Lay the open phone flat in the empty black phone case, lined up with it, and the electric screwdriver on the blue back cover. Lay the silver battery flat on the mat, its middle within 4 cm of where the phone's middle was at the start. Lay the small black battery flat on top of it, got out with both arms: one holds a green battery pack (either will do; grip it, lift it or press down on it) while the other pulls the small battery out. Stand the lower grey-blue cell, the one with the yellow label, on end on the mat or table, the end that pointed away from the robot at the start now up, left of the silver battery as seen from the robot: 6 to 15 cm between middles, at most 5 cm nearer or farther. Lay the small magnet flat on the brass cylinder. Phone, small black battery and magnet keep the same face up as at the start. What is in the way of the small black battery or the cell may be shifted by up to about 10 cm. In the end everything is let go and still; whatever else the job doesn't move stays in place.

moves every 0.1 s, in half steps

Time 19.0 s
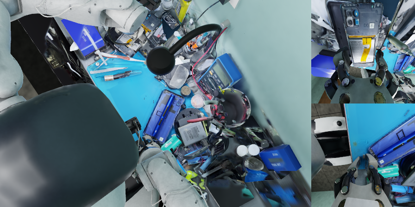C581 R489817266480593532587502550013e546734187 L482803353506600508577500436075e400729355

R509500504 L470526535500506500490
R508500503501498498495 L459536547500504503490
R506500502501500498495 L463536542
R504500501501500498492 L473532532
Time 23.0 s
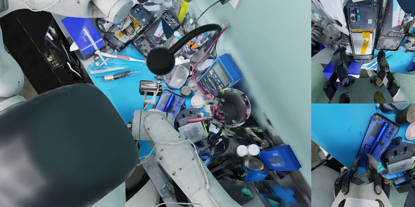C581 R497810285500598519600500496013e542736211 L472806362506599508571501430085e392725355

R505508516496558502495 L506478452503550490500
R503514512499544502500 L501494446502556491488
R498522509499530502500 L498500446504556491488
R502524501499516502500 L498502443504556491479
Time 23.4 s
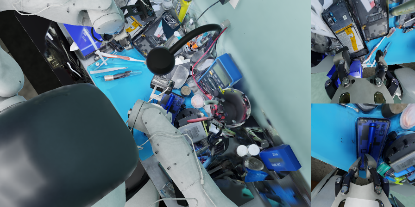C581 R499813288506598517593500463006e537743213 L474803351518598506535500406071e387721355

R496524495499506504500 L498502440503558490485
R510514493 L499504442503556490476
R521508489 L498506443504552491484
R521502489 L498516453503540492476
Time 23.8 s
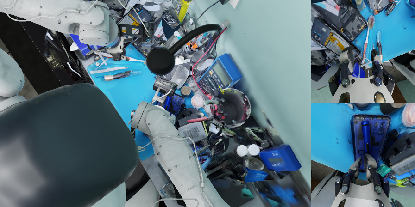C581 R501815287506598517592501462006e536745210 L474804340527596501498501400044e384719354

R518500489 L498526466501528496484
R502488494501484498500 L498520483498514499490
R488476499504468498500 L499508492
R481480495508450499508
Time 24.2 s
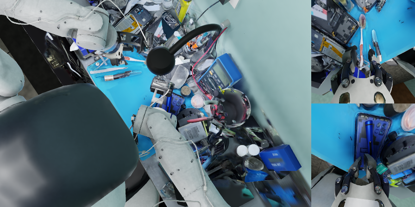C581 R501813286504598518596501473006e538744209 L474807337528596498489501401031e384720354

R483490487510440500508
R483498479508436499509e528468476
R482498481508436499505e527464481
R489498484508446499505
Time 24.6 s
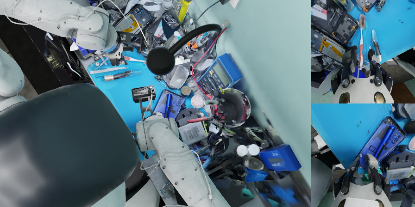C581 R496811283492597525597502524017e542738204 L474807337528596498489501401031e384720354

R493498487506460499500
R498498493503480500500
hold
hold
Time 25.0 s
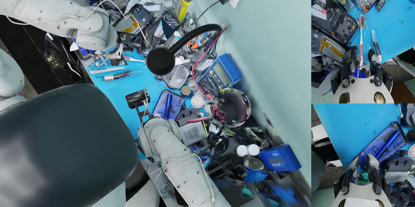C581 R495811282489596525593501537019e544736203 L474807337528596498489501401031e384720354

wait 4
R503506500500496500500
R504510498500490500500
R507514498500490500500
R507514500501492498500
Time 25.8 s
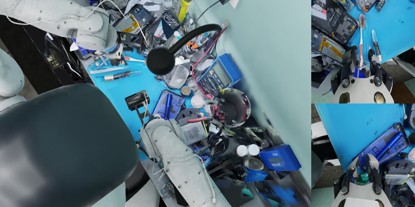C581 R496813282487596525591501542019e544736202 L474807337528596498489501401031e384720354

R506514499500494497500
R503510500
R502508501
R499510502
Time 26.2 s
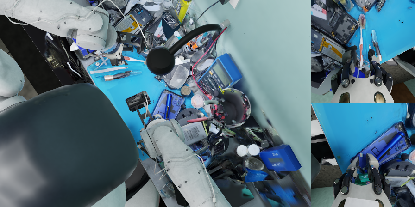C581 R497815282487596525590500544019e544736202 L474807337528596498489501401031e384720354

R499510502
R497508500
R498508499
R498508499
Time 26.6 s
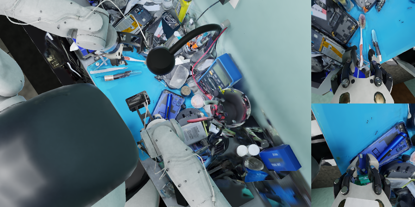C581 R496816282487596525590500544019e544737203 L474807337528596498489501401031e384720354

R498510499
R500500500
R500500500
hold
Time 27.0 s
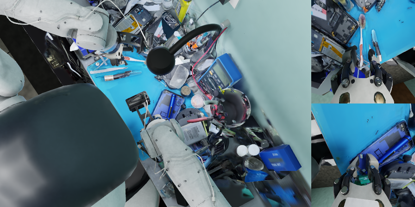C581 R496816282487596525590500544019e544737203 L474807337528596498489501401031e384720354

hold
R503500502
R505500504
R508500506
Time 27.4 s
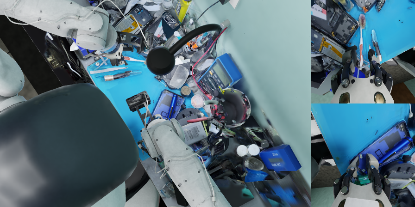C581 R497816282487596524590501544019e544737203 L474807337528596498489501401031e384720354

R510498507
R506498505
hold
hold
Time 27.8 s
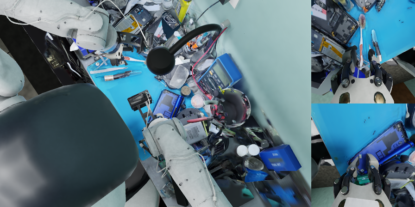C581 R498816283487596525590501544019e544736203 L474807337528596498489501401031e384720354

hold
R497500500
R493502502
R494502501500500500495
R496502499500500500495
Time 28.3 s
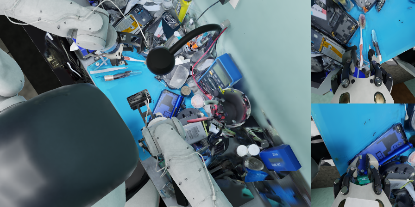C581 R497816283487596525590500544016e544737203 L474807337528596498489501401031e384720354

R497502498500500500491
R497502498500500500492
R497502498500500500494
R498502496500500500495
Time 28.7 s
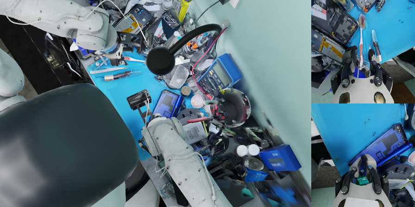C581 R497816283488596525590500544005e544737203 L474807337528596498489501401031e384720354

R498502496500500500495
R500502497500500500495
hold
hold
R501502498500500500505
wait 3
R500494500
R500488500
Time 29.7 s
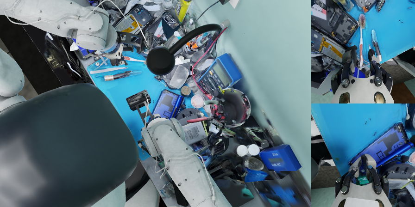C581 R497816283487596525590500544005e544737203 L474807337528596498489501401031e384720354

R500482500
R504476505
R504482505
R504490505
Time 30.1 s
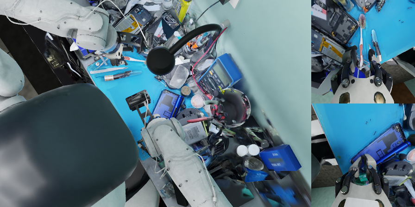C581 R497814282487596525590500544005e544736203 L474807337528596498489501401031e384720354

R502494504
R502496504
R502496504
R502496504
R500496503
hold
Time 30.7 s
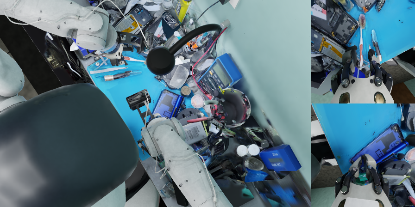C581 R497813283488596525590500544005e544735203 L474807337528596498489501401031e384720354

hold
hold
R509484512500508500500 L504514501511500499493
R517470523499516502500 L508526503522502494493
R535470540502532501500 L505528494516502495493
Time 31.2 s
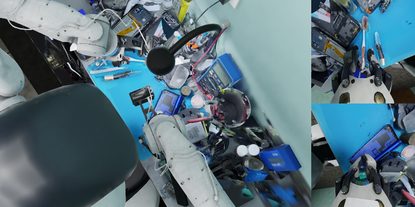C581 R500809286489596526593501536005e544735204 L475810338531595507488511401024e385722354

R551482549502544501500 L502526494511502499500
R555492550502550501500 L502520497506500499500
R555500550503552502500 L501518498
R552498547503552502500 L502516504
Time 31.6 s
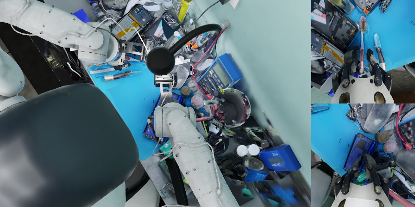C581 R511807295499595530600501500005e543736207 L476813337532594510488515402022e386725353

R552492547506552502500 L502516504
R543478543508548499500 L502516504
R538472536511546496500 L500518503
R526490535510532497500 L498514503
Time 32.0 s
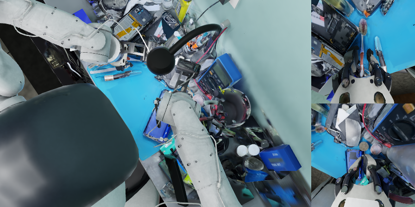C581 R520803304511593534594501466005e541738210 L478815337532594510488515402022e387727352

R520512533507520498500 L495508504
R511516516503510500500 L494506505
R501508506e490514500 L496502502
R498504499 L498502503
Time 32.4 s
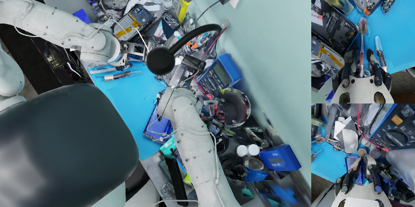C581 R522805307514592535592501460005e539740212 L477816338532594510488515402022e388727352

R497504498 L498502503
L498502503
hold
hold
R501510508
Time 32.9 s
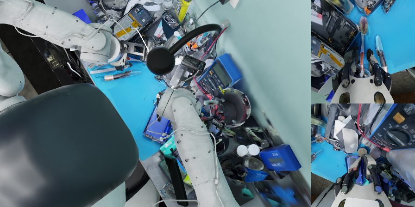C581 R522805307514593535592501460005e539741212 L477816338531594510488515402022e388727352

R503520515
R502520514 L499500502502500501485
R500514507 L499500502502500501485
R500506503 L501500498500500500492
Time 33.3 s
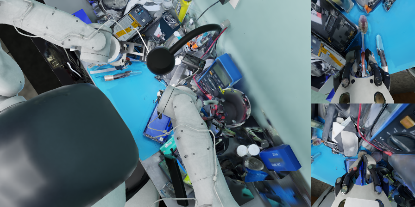C581 R523808309514593535592501460005e537742213 L477816338531595511488515402011e388727352

Re493510500
R499500502500500500517e493510500
R497502500500500500517
R497500500500500500513
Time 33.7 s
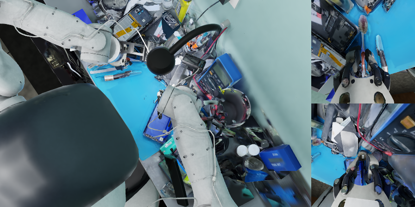C581 R523809309514593535592501460020e537743213 L477816338531595511488515402011e388727352

hold
hold
hold
hold
L501496496500498500490
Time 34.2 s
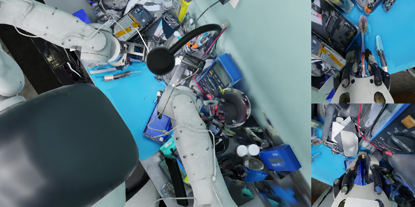C581 R523809309514593535592501460021e537743213 L477816338531594511488515402011e388727352

L499490492500494500490
L498492483500486500491
L496496479500480500491
R491482488 L494500475498478499491
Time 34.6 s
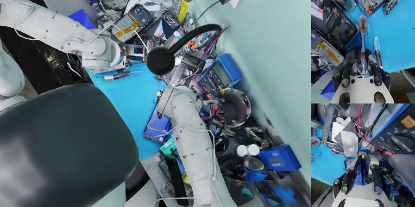C581 R522808309514593535592501460021e537743213 L476815336529594515500516401011e388729352

R483462477496500502500 L493502477498480499491
R469478459489500504500e506496492 L493506482500488500491
R457500447485502506500e500502493 L497510488499494502491
R446518439481502508495 L496508492499498502514
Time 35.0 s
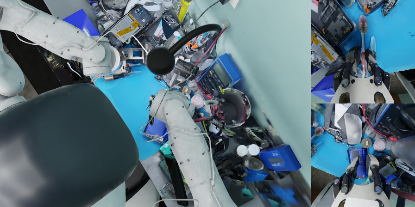C581 R516805302512595529591501459021e538743212 L476816333529594517508516402011e389731351

R446518436481500508495 L497504498500500500510
R456520446485500506490 L496502499500500500507
R467522455488500503491
R482518471493500502493 L497484500
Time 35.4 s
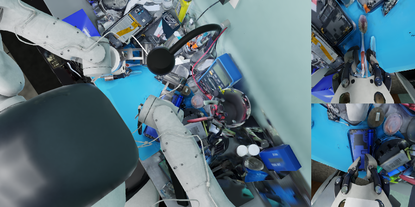C581 R506809290507598518591501459009e538743211 L475816333528594517508516402020e388731351

R496508489 L498466499
R504502498e509486504 L498456493495496494500
Re510482507 L495456486488494486500
R508500499 L486462479485492481500
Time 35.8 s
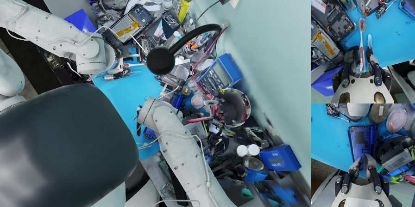C581 R505809290506598517591501459006e539742211 L475808330534593513512509401020e385726352

R506500499 L481464473481490478500
L483480482489494489500
L490494497
hold
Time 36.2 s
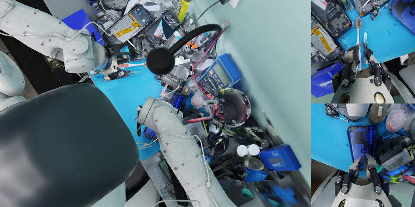C581 R505809290506598517591501459006e539742211 L473804327541591508516501401020e379720352

hold
hold
hold
hold
R502506501496500499500
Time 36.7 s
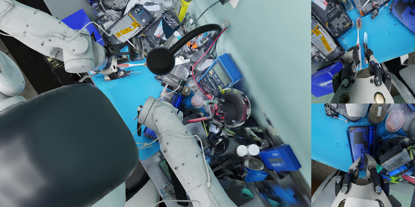C581 R506809290507598517591501459006e539741211 L473804328541591508516501401020e379720352

R502510504492500497500
R500510507492500497500
R500510507492500497500
R501510506492500497500
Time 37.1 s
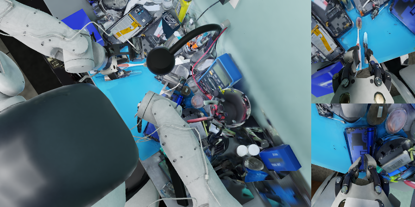C581 R506812290509599511591497458006e538740216 L473804328541591508516501401020e379720352

R500510507492500497500e500480530
R501510506e502482524
R504510505
R500512503
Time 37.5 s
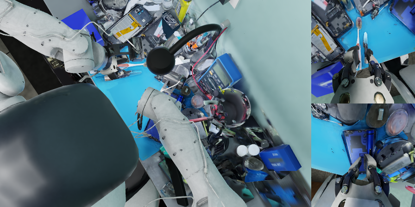C581 R507814291510599508590494458006e538738219 L473804328541591508516501401020e379720352

R494512501
R493512500
R494510501e498496509
R494508501e500494510
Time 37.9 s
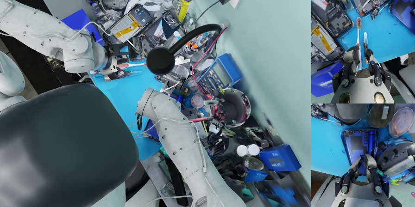C581 R507816291510599508591495458006e537738219 L473804328541591508516501401020e379720352

R499506502
R500500500
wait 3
R497502500
R496502499
R490502500
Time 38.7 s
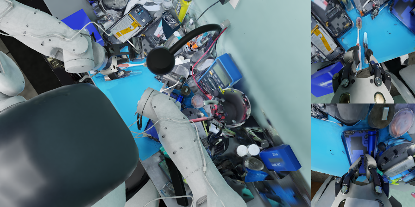C581 R507816291510599508591494458005e537738220 L473804328541591508516501401020e379720352

R487502500
R483502499
R480502500
R478502499
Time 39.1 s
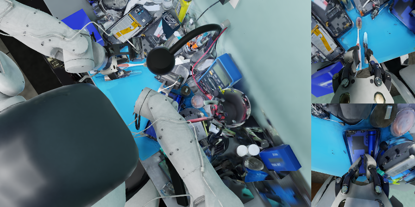C581 R506816291511599509590494458005e536740219 L473804328541591508516501401020e379720352

R481502498
R484484498
R488466499
R492474504
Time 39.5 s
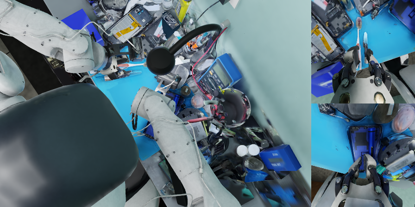C581 R504813291510599508591494458005e535742219 L473804328541591508516501401020e379720352

R498490503
hold
hold
R502504501
R503510500
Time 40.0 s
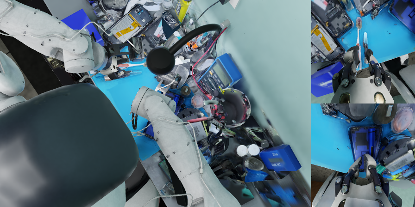C581 R503812291510599508591494458005e535742219 L473804328541591508516501401020e379720352

R504510501
R503512500497500500500e504488508
R502512501e506486509
R505508504
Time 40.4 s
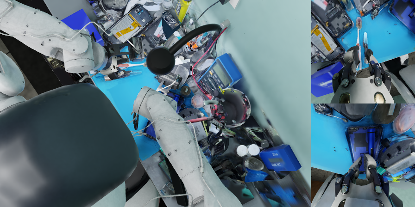C581 R504815291510599507591494458005e535741219 L473804328541591508516501401020e379720352

R500506503
R498508503
R496508502
R496508499e504490505
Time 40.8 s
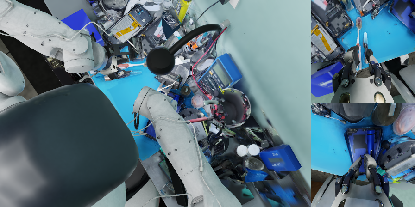C581 R505816291510599507591494458005e535741220 L473804328541591508516501401020e379720352

R496506502e505488506
R500500500
hold
hold
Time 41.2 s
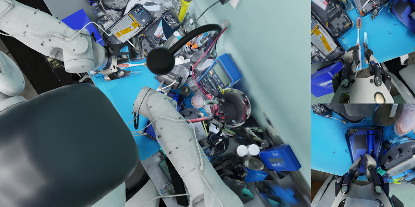C581 R504816291510599507591494458005e536740220 L473804328541591508516501401020e379720352

hold
R494502501
R490502500
R483502499
R477502500
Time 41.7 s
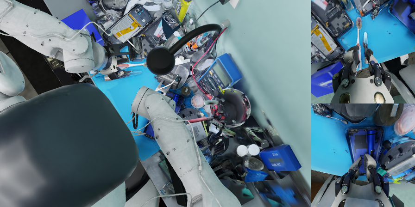C581 R504816291511599507591493458005e534742220 L473804328541591508516501401020e379720352

R473502499
R474502498
R482478497
R488454499
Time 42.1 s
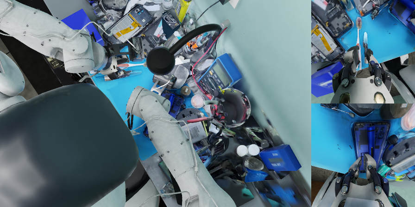C581 R500815291510599506591493458005e532745220 L473804328541591508516501401020e379720352

R496464505
R505484504
hold
hold
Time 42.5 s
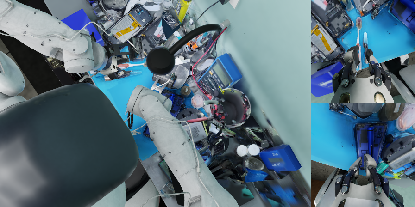C581 R500811291509599507591495459005e534743219 L473804328541591508516501401020e379720352

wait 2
R508470493503494502500
R511444486508486506500
R523456480516470515500
R525484474520456523500e538490401
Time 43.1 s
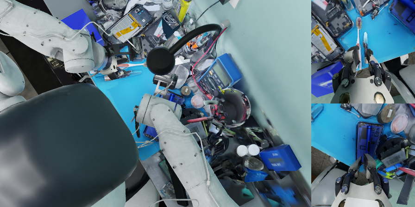C581 R502803289502599514596502472005e538741213 L473804328541591508516501401020e379720352

R524484458525458524500e538480381
R524464455530460520500
R496440452541480509517
R464430448548502499517
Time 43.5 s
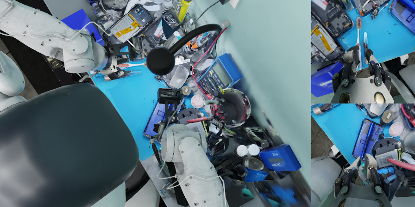C581 R506797281484593534599517499011e544737188 L473804328541591508516501401020e379720352

R417486444547510498526
R396546445544516498517
R400582414535520497526
R420582391530522493517
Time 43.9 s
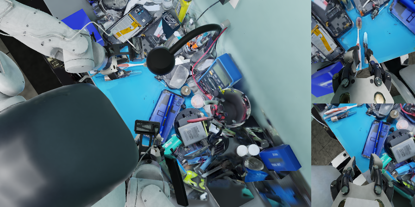C581 R490801270499572569599511491046e533740162 L473804328541591508516501401020e379720352

R471564370518526486522
R512544359511526483513
R546522364504526478510e457430404
R558518365500526477500e465428423
